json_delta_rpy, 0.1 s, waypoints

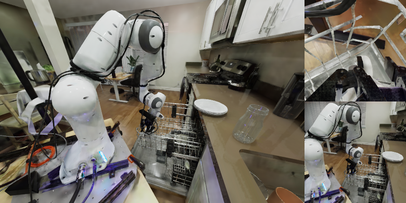R 312 100 -218, -55 0 -84, -17 98 11, 36. Camera 28 -415 357, 52 72 -45, 81 -59 0

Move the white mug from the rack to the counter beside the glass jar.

{"arm": {"position": {"x": 1.4, "y": -6.1, "z": -11.4}, "rotation": {"roll": -1.5, "pitch": 0.4, "yaw": 0.7}, "grip": 0.00}}
